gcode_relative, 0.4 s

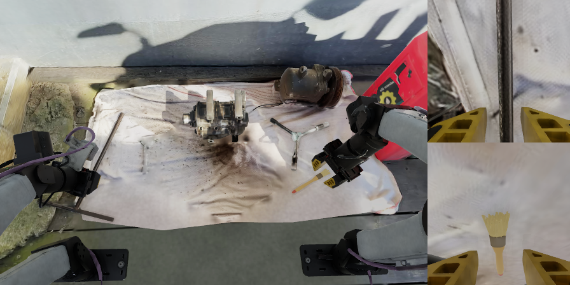R 209 -295 23, -17 28 -95, -88 -47 2, 36. L 216 338 13, 30 -11 -95, -30 -95 1, 28. Camera 10 2 710, 40 -1 -92, -2 -100 0

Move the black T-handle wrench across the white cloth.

T1 G91 G1 X-6.2 Y3.2 Z53.4 A-0.1 B-0.4 C0.0 S35.8
T2 G91 G1 X-0.2 Y-0.1 Z0.6 A0.1 B-0.1 C0.0 S27.5
